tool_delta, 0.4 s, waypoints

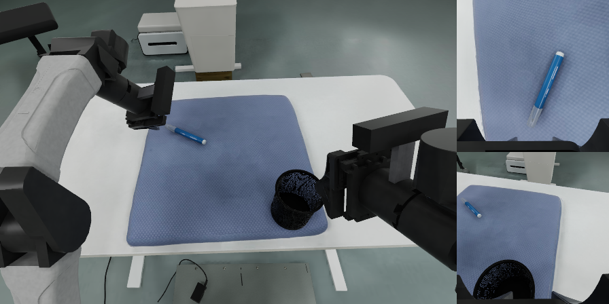R 170 352 187, -23 53 81, 96 0 27, 48. L -198 425 423, 45 84 31, -8 38 -92, 44. Camera 487, -2 80 60, 100 2 0

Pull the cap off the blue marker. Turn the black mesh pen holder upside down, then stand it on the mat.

R480500546501502500502 L487497553496498496499
